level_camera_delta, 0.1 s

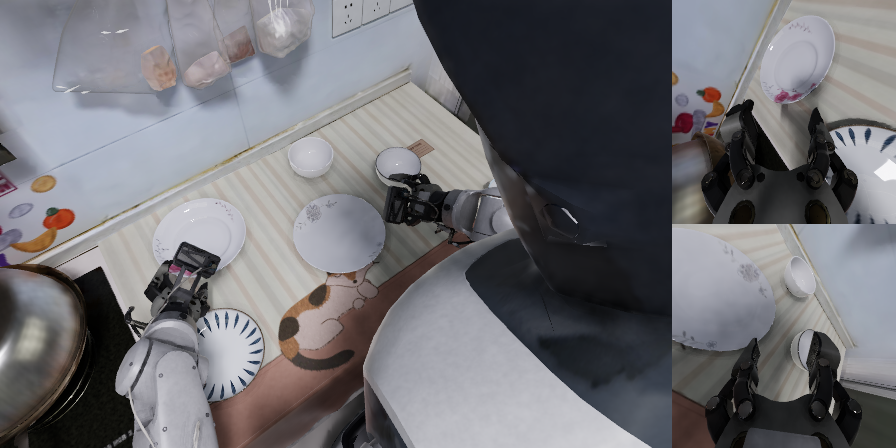R 120 698 519, -69 46 56, 19 -63 75, 68. L -293 696 316, -23 52 82, 80 58 -14, 70. Camera 815, 0 84 54, 100 0 0

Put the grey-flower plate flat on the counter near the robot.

R501510483511488492486 L498507502496514513486
